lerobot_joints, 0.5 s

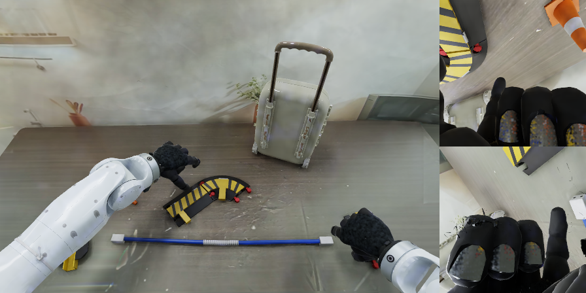R joints -90 -3 35 -119 -73 26 1, 326 -320 69, 5 -2 -100, -95 -29 -4, 31, tips 5 -140 200, 6 -175 192, 3 -134 103, 12 -132 88, 23 -131 82. L joints 65 -58 -49 -82 65 -13 -14, 528 109 77, -6 -25 -97, 97 -26 1, 62, tips -56 123 191, -47 197 187, -32 128 99, -19 132 92, -5 139 85. Camera 79 -11 700, 67 2 -74, 0 -100 -2
{"right_j1.pos": -90.1, "right_j2.pos": -2.8, "right_j3.pos": 34.6, "right_j4.pos": -119.5, "right_j5.pos": -72.6, "right_j6.pos": 26.4, "right_j7.pos": 0.6, "right_grip.pos": 35, "right_thumb_x.pos": 4.8, "right_thumb_y.pos": -140.5, "right_thumb_z.pos": 199.8, "right_index_x.pos": 6.3, "right_index_y.pos": -175.4, "right_index_z.pos": 191.7, "right_middle_x.pos": 2.6, "right_middle_y.pos": -133.7, "right_middle_z.pos": 102.7, "right_ring_x.pos": 11.6, "right_ring_y.pos": -132.5, "right_ring_z.pos": 88.3, "right_little_x.pos": 22.6, "right_little_y.pos": -130.6, "right_little_z.pos": 82.3, "left_j1.pos": 64.6, "left_j2.pos": -57.6, "left_j3.pos": -48.6, "left_j4.pos": -82.1, "left_j5.pos": 64.6, "left_j6.pos": -12.6, "left_j7.pos": -14.1, "left_grip.pos": 68, "left_thumb_x.pos": -55.9, "left_thumb_y.pos": 123.4, "left_thumb_z.pos": 191.0, "left_index_x.pos": -47.4, "left_index_y.pos": 196.6, "left_index_z.pos": 187.2, "left_middle_x.pos": -32.0, "left_middle_y.pos": 128.3, "left_middle_z.pos": 98.9, "left_ring_x.pos": -19.4, "left_ring_y.pos": 132.3, "left_ring_z.pos": 91.8, "left_little_x.pos": -4.9, "left_little_y.pos": 138.7, "left_little_z.pos": 85.3}

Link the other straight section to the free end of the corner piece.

{"right_j1.pos": -90.4, "right_j2.pos": 0.2, "right_j3.pos": 34.1, "right_j4.pos": -120.2, "right_j5.pos": -64.7, "right_j6.pos": 30.5, "right_j7.pos": 1.4, "right_grip.pos": 37, "right_thumb_x.pos": 5.1, "right_thumb_y.pos": -140.5, "right_thumb_z.pos": 199.8, "right_index_x.pos": 6.5, "right_index_y.pos": -175.1, "right_index_z.pos": 191.5, "right_middle_x.pos": 2.6, "right_middle_y.pos": -133.7, "right_middle_z.pos": 102.7, "right_ring_x.pos": 11.6, "right_ring_y.pos": -132.5, "right_ring_z.pos": 88.3, "right_little_x.pos": 22.6, "right_little_y.pos": -130.6, "right_little_z.pos": 82.3, "left_j1.pos": 64.6, "left_j2.pos": -57.6, "left_j3.pos": -48.6, "left_j4.pos": -82.1, "left_j5.pos": 64.6, "left_j6.pos": -12.6, "left_j7.pos": -14.1, "left_grip.pos": 70, "left_thumb_x.pos": -55.6, "left_thumb_y.pos": 123.8, "left_thumb_z.pos": 191.0, "left_index_x.pos": -47.0, "left_index_y.pos": 196.1, "left_index_z.pos": 187.2, "left_middle_x.pos": -32.0, "left_middle_y.pos": 128.3, "left_middle_z.pos": 98.9, "left_ring_x.pos": -19.4, "left_ring_y.pos": 132.3, "left_ring_z.pos": 91.8, "left_little_x.pos": -4.9, "left_little_y.pos": 138.7, "left_little_z.pos": 85.3}
